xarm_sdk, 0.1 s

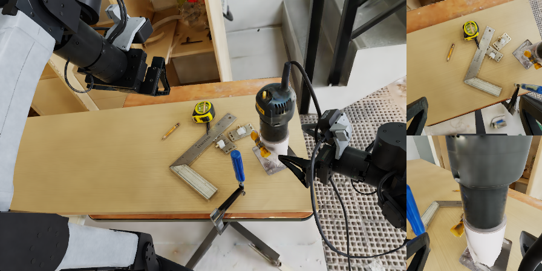R 339 71 128, 28 95 -16, 95 -29 -5, 98. L 272 358 305, 44 -1 -90, 3 -100 3, 98. Camera -14 43 617, 51 38 -77, 38 -90 -19
right.set_servo_cartesian([338.7, 70.8, 128.3, -162.9, -80.4, 56.1])
right.set_gripper_position(850)
left.set_servo_cartesian([271.7, 358.0, 305.5, 178.4, -26.4, 2.6])
left.set_gripper_position(850)

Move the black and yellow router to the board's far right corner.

right.set_servo_cartesian([359.0, 94.7, 147.7, -169.8, -86.9, 60.3])
